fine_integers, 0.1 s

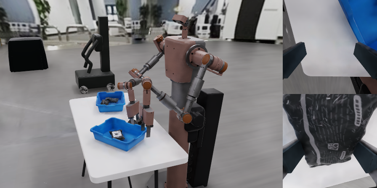R 402 67 15, -9 15 -98, -72 -69 -4, 66. L 458 416 135, 3 0 -100, 1 -100 0, 78. Camera 943 1677 868, -32 -88 -34, -94 34 0
40215,6692,1520,-27847,11876,2189,6558,45829,41598,13538,-31387,-110,-436,7800

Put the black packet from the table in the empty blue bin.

40414,6064,1868,-27847,11875,2187,2480,45829,41594,13537,-31391,-113,-457,7712
